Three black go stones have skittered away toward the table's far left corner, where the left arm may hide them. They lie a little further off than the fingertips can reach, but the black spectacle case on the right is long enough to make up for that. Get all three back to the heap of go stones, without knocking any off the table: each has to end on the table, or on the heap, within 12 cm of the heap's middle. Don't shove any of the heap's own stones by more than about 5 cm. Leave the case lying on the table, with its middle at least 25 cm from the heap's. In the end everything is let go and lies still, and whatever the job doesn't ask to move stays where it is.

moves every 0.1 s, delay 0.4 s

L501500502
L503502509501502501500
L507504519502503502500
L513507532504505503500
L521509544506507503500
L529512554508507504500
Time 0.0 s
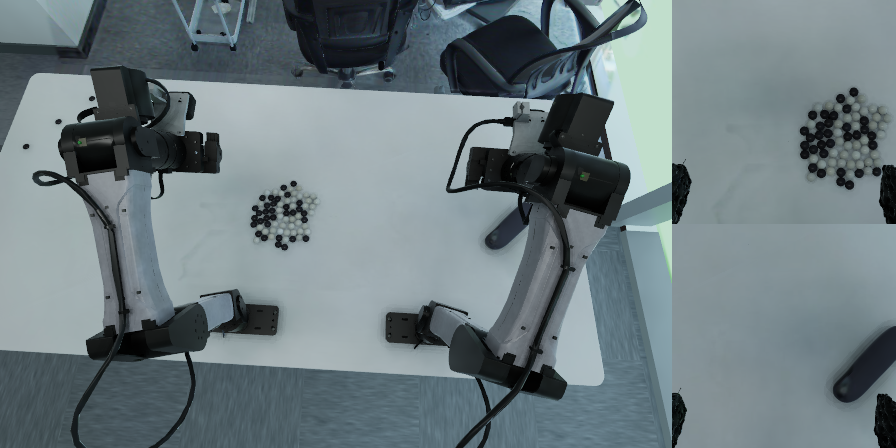C572 R577645320506586550600498492094 L438649329504589546600498496094

L537513562510508504500
L549515567512509504500
L560516569514509503500
L573518567516509502500
L586520563518509501500
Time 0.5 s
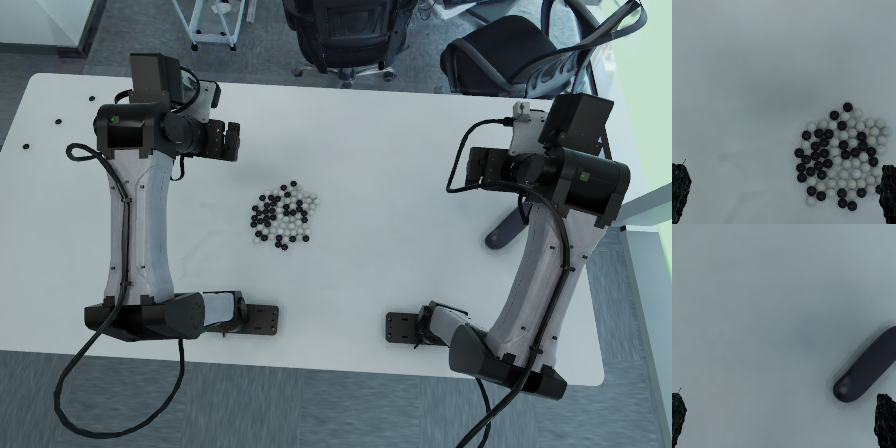C572 R577645320506586550600498492094 L447654340506588548599502485094

L598522556520509499500
L608523547521509497500
L616524535521509494500
L622524521521509491500
L624524506521509489500
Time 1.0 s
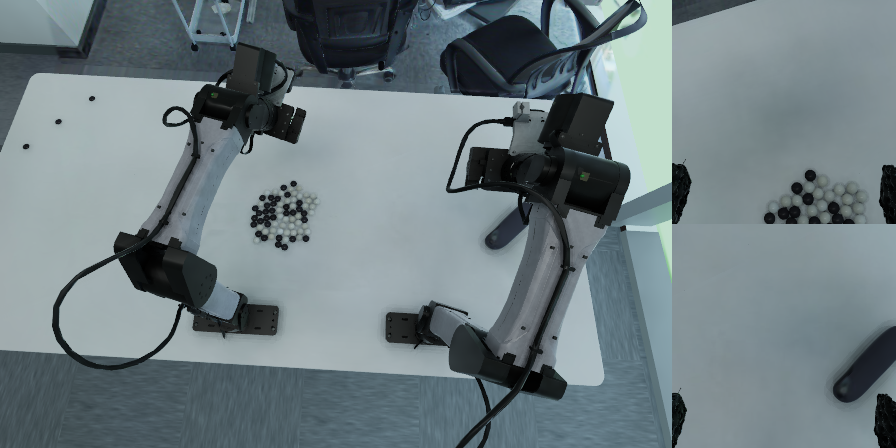C572 R577645320506586550600498492094 L477665361512582555593509465094

L624524491520508487500
L621524477518508485500
L614523464517507483500
L604523454515506482500
L592521447513505482500
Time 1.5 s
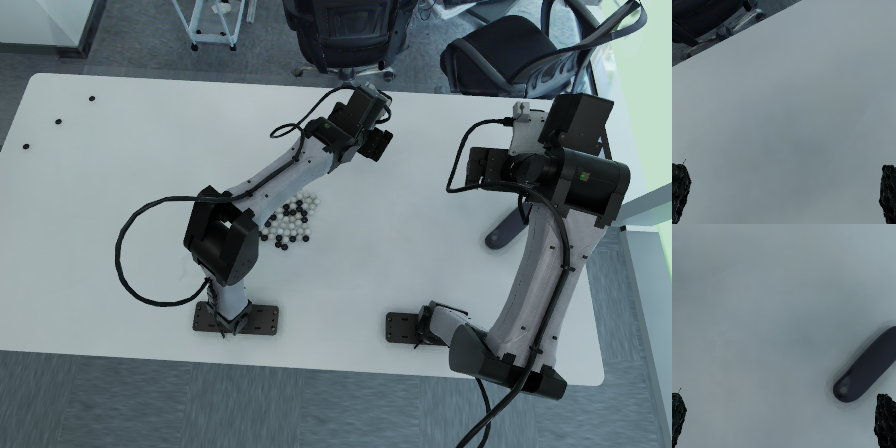C572 R577645320506586550600498492094 L527682363528571564584514448094

L580519444511505481500
L568516443509504481500
L556514446507503482500
L545512451506502483500
L534509459504501485500
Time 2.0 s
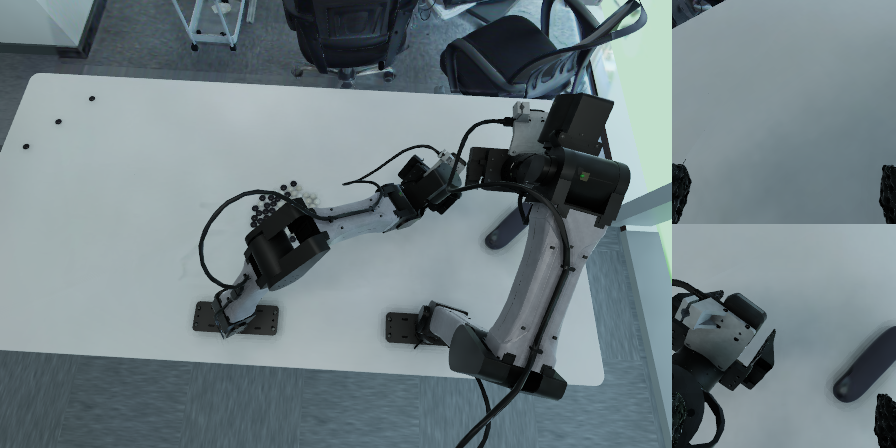C572 R577645320506586550600498492094 L570697339549557566575512434094

L524506470503499487500
L515502484502498489500
L507499495502497492500
L503499501501497494500
L502501503501497495500
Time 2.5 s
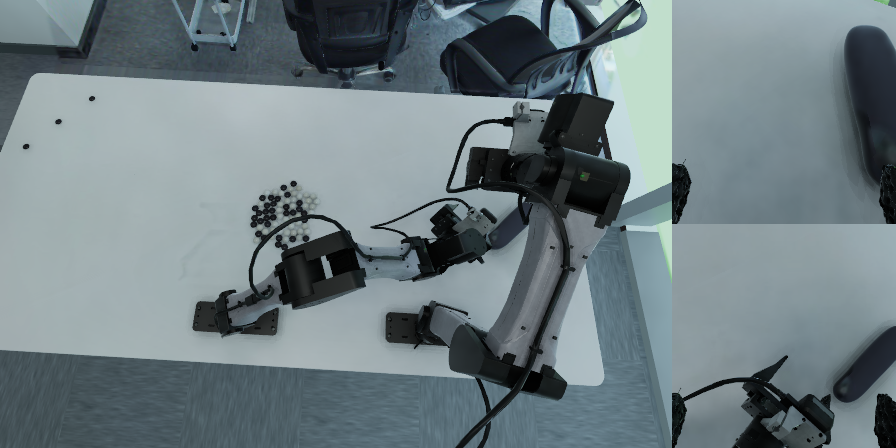C572 R577645320506586550600498492094 L589706315563546563569506427094

L501502503501497496500
L501503502501498497500
L500504502500498497500
L500505501
L500504501
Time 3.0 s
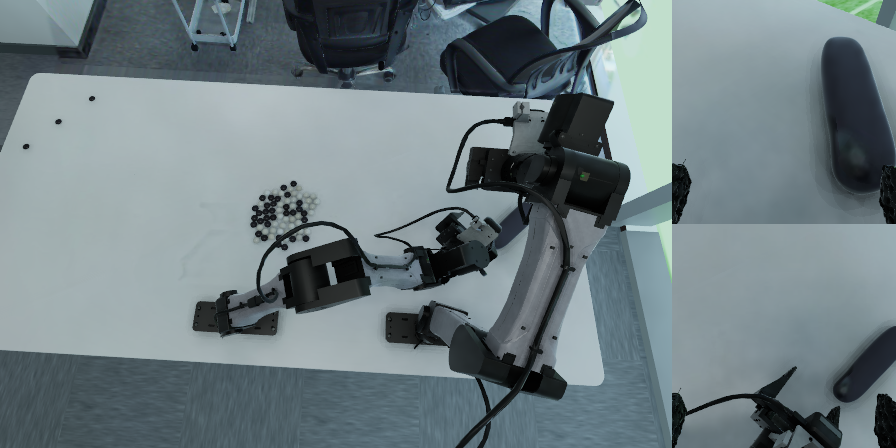C572 R577645320506586550600498492094 L592705311565541564569503428094

L501501501
hold
hold
hold
hold
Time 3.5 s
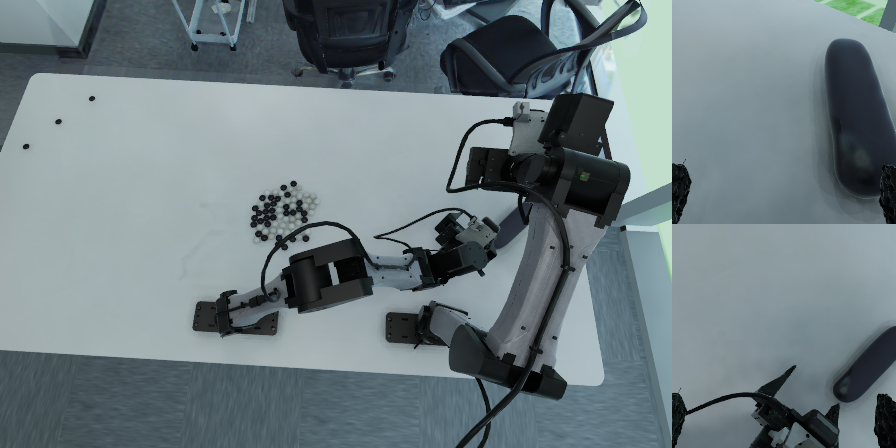C572 R577645320506586550600498492094 L592707312565540565570502429094

L512502496500503501500
L524505493500506501500
L534507491500508500500
L539507488500510500500
L537510488500511501500
L534514490500510502500
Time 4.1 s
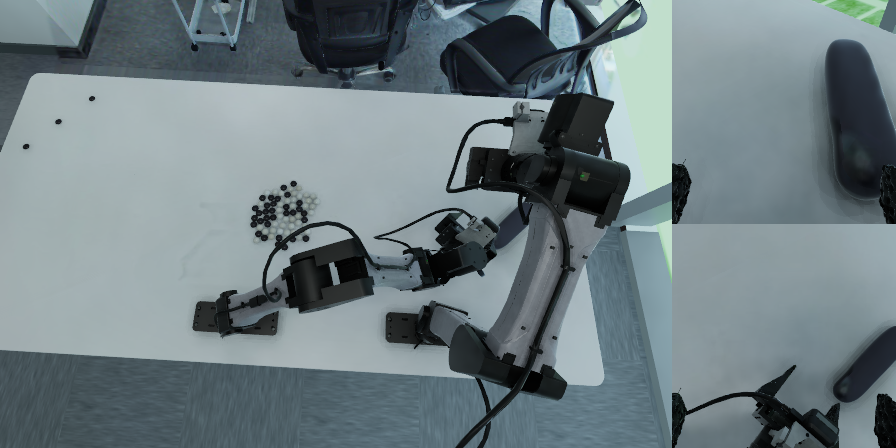C572 R577645320506586550600498492094 L593707312565539565570501429094

L524512491500508504500
L520512494500507504500
L518509496500507504500
L519506497501506503500
L515506497501506503500
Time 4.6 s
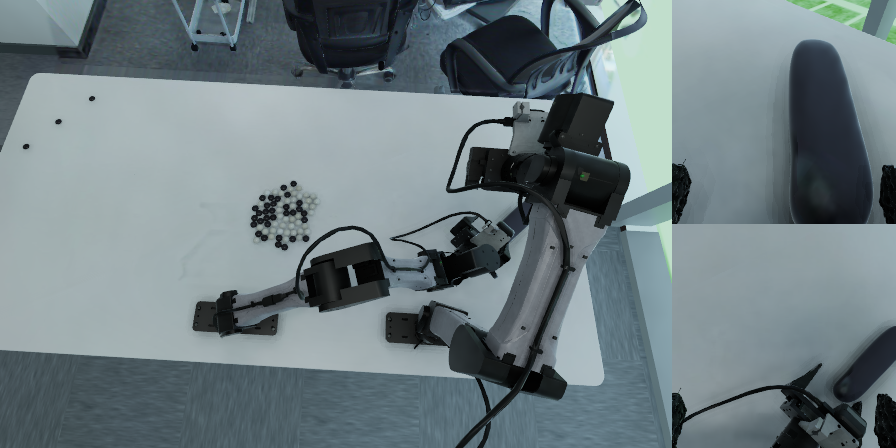C572 R577645320506586550600498492094 L605713311569537562567499426094

L513505499500505503490
L512503500500505503490
L513501501500505503495
L512501501500505503500
L512502501500504503500
